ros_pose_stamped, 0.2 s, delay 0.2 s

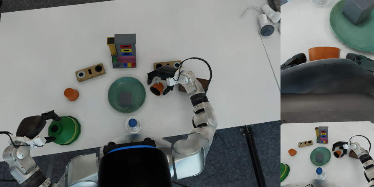R 287 -113 34, -53 48 -70, 68 74 0, 70, tips -28 41 122, -28 125 123, -53 48 55. L 138 308 97, -10 -50 -86, 98 -21 1, 59, tips 29 47 122, 32 121 119, 58 47 55. Camera 61 -17 725, 29 -3 -96, -10 -100 0
right_pose: {position: {x: 0.2869, y: -0.1131, z: 0.0338}, orientation: {x: -0.334, y: -0.859, z: -0.141, w: 0.362}}
right_gripper: {position: 0.0704}
right_thumb: {thumb_x: -0.0283, thumb_y: 0.0407, thumb_z: 0.1221}
right_index: {index_x: -0.0282, index_y: 0.1251, index_z: 0.1235}
right_middle: {middle_x: -0.0535, middle_y: 0.0478, middle_z: 0.0548}
left_pose: {position: {x: 0.1380, y: 0.3082, z: 0.0967}, orientation: {x: 0.750, y: 0.605, z: -0.205, w: 0.171}}
left_gripper: {position: 0.0589}
left_thumb: {thumb_x: 0.0293, thumb_y: 0.0465, thumb_z: 0.1223}
left_index: {index_x: 0.0323, index_y: 0.1214, index_z: 0.1194}
left_middle: {middle_x: 0.0580, middle_y: 0.0469, middle_z: 0.0553}

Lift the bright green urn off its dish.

right_pose: {position: {x: 0.2868, y: -0.1132, z: 0.0338}, orientation: {x: -0.334, y: -0.858, z: -0.141, w: 0.363}}
right_gripper: {position: 0.0778}
right_thumb: {thumb_x: -0.0282, thumb_y: 0.0415, thumb_z: 0.1222}
right_index: {index_x: -0.0280, index_y: 0.1245, index_z: 0.1235}
left_pose: {position: {x: 0.1380, y: 0.3065, z: 0.0942}, orientation: {x: 0.751, y: 0.605, z: -0.204, w: 0.168}}
left_gripper: {position: 0.0206}
left_thumb: {thumb_x: 0.0283, thumb_y: 0.0502, thumb_z: 0.1224}
left_index: {index_x: 0.0318, index_y: 0.1189, index_z: 0.1194}
